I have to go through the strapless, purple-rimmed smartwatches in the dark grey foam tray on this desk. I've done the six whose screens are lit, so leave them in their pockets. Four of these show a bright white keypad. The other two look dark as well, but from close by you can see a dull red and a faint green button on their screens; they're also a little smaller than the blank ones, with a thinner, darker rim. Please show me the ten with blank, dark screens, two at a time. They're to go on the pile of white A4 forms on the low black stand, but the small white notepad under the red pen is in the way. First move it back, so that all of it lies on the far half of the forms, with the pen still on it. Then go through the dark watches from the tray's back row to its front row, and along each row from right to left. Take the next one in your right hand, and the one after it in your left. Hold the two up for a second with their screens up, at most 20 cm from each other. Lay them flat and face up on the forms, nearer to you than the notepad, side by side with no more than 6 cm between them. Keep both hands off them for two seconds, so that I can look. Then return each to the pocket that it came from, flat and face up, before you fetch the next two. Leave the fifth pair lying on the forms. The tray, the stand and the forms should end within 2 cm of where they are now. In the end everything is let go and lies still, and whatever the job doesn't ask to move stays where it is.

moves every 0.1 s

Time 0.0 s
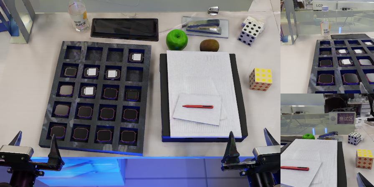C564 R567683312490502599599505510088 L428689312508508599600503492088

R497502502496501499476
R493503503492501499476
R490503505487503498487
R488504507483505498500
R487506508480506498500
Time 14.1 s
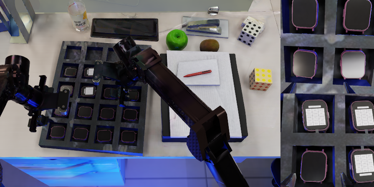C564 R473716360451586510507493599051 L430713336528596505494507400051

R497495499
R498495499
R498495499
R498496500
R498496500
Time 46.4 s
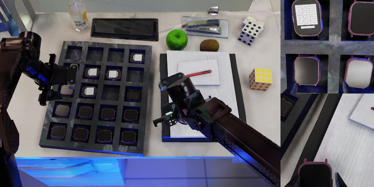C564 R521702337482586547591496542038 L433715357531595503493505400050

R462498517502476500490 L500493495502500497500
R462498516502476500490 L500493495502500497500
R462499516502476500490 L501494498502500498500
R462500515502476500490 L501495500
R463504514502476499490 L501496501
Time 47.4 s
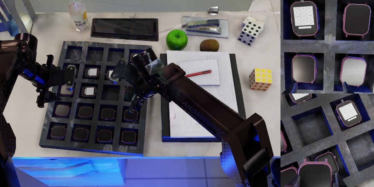C564 R488709354457586526542493590038 L433713355533594504493507400050

R477506505501485500490
R480505503501486501490
R479504506501486501490
R478505506500486501490
R486504501499490501490
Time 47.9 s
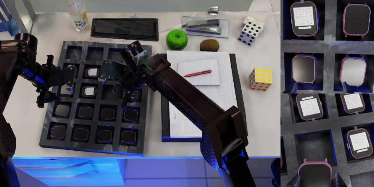C564 R479713357453586518523493597038 L433713355533594504493507400050

R487501500500491501490
R487500501500492502490
R487501501500492502490
R489502500499493501490
R490501500500494501490
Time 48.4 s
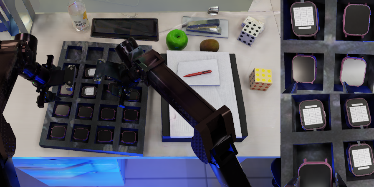C564 R475715359451586513514493599038 L433713355533594504493507400050

R490500499500494501490
R490500499500494502490
R490500498499494502490
R493499498499496501490
R496498496
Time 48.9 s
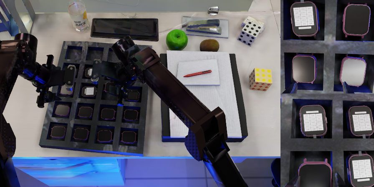C564 R472716360450586510508493599038 L433713355533594504493507400050

R497497496
R496497497
R496497498
R497497498
R497497498
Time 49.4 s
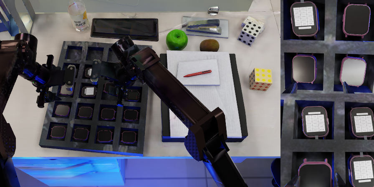C564 R472716360450586510508493599038 L433713355533594504493507400050

R498498499
hold
hold
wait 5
R498503499
R497505498
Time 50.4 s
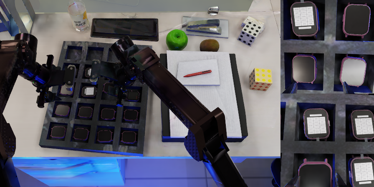C564 R471716359449586509507493600038 L433713355533594504493507400050

R496508498499500499490
R497510499498501499490
R500514500498501498490
R501517500497501498490
R501515500498501498490
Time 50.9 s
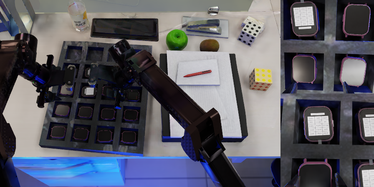C564 R470720359450586507506495600038 L433713355533594504493507400050

R501513500
R501510500498501499514
R501508501
R501505500
R502504500499501499493
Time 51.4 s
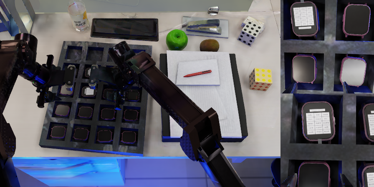C564 R470722359451587507506496600048 L433713355533594504493507400050

R502503500499501499493
R502502500
R502495500500501500500
R501488501
R504478498502501500500
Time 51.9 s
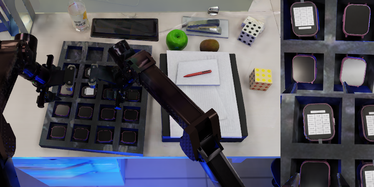C564 R470720359451587507506496600043 L433713355533594504493507400050

R508473494503501500500
R517482485502501495508
R522488480501501491508
R525496477500501489505
R525500478500501489500
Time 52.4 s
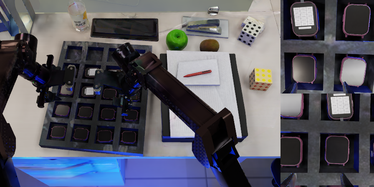C564 R479714349460591506507497600050 L433713355533594504493507400050

R519500485501501491500
R516499489501501493500
R515500489500500494500
R514500490500500494500
R511499492501500495500
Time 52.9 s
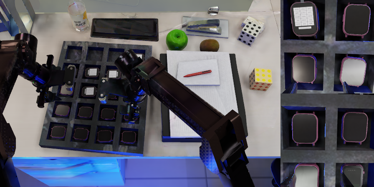C564 R485714343469595505507497600051 L433713355533594504493507400050

R510500493501500495500
R509499494501500496500
R509499495500500496500
R508499495500500496500
R508500495501500496500
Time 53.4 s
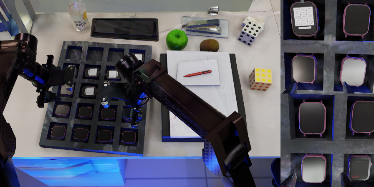C564 R488715340473596504506497600051 L433713355533594504493507400050

R507499496501500497500
R505499498
R503499500
R503499501
R502499502
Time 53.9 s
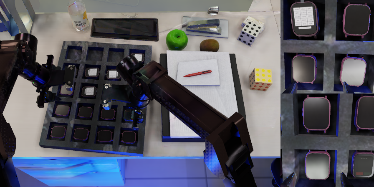C564 R489715339475597504506497600051 L433713355533594504493507400050

R502499502
R502499501
hold
hold
hold
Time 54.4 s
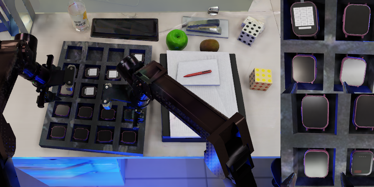C564 R489714339475597505506496600051 L433713355533594504493507400050

hold
R499505499499502500493
R498509498499504499493
R498516498498505498500
R498521498496504497500
R499522498496502497500
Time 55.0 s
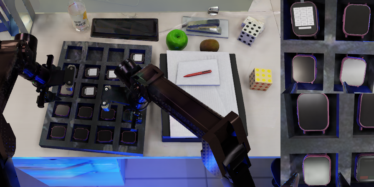C564 R489720339478597504510498600044 L433713355533594504493507400050

R500518498497501498500
R500511500
R499509500498501499500
R500508499498501499495
R501506498498501499495
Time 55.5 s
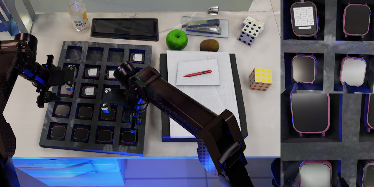C564 R489723339479598503510499600041 L433713355533594504493507400050

R501508498
R501512498497501498500
R500510499497501498500
R500507499
R501503499499501499490
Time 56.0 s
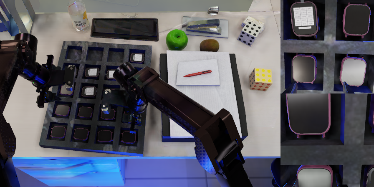C564 R489725339480598501510501600039 L433713355533594504493507400050

R501503499499501500490
R501503499499501500492
R500503498499501500492
R500503498499501500492
R500496499500500500490
R500488498501500501490
